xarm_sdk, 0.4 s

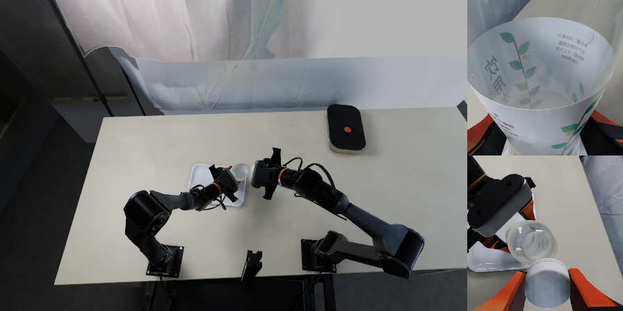R 233 -60 272, 54 50 -68, 84 -22 50, 38. L 294 23 113, 69 -57 -44, -72 -55 -42, 58. Camera -154 34 1020, 51 -1 -86, -3 -100 0
right.set_servo_cartesian([233.0, -59.8, 272.2, 143.5, -32.2, 96.8])
right.set_gripper_position(327)
left.set_servo_cartesian([294.1, 23.2, 113.3, -136.7, -52.3, -89.5])
left.set_gripper_position(495)

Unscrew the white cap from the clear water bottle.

right.set_servo_cartesian([226.2, -40.2, 283.5, 112.6, -55.1, 120.7])
right.set_gripper_position(0)
left.set_servo_cartesian([292.3, 45.4, 99.5, -163.3, -62.2, -69.4])
left.set_gripper_position(158)
